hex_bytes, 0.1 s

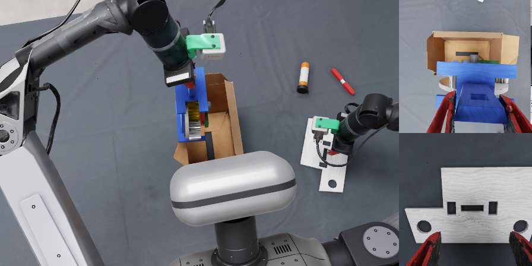R 369 1183 438, -16 99 4, 25 0 97, 59. L -19 798 435, 32 95 0, 9 -3 -100, 36. Camera 1287, 0 93 37, 100 0 0

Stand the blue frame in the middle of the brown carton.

80080080080080080064D82D7EA8217F98177F6FFF
